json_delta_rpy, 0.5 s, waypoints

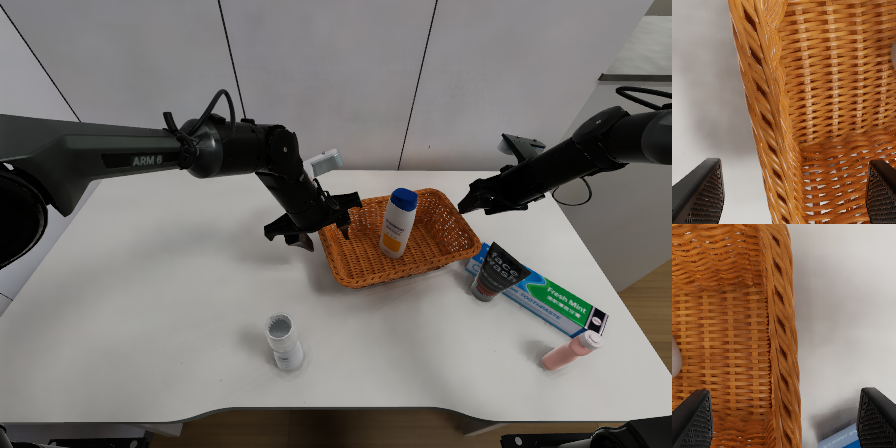R 402 -290 131, 29 38 -88, 21 -92 -32, 61. L 335 2 122, 9 -33 -94, 15 -93 34, 61. Camera 0 -4 552, 65 -2 -76, -1 -100 1

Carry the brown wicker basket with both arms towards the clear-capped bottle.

{"right": {"position": {"x": 14.0, "y": -0.2, "z": -10.0}, "rotation": {"roll": 2.8, "pitch": 1.6, "yaw": 1.6}}, "left": {"position": {"x": 2.2, "y": 12.0, "z": -2.0}, "rotation": {"roll": -0.9, "pitch": 3.3, "yaw": 4.2}, "grip": 0.60}}
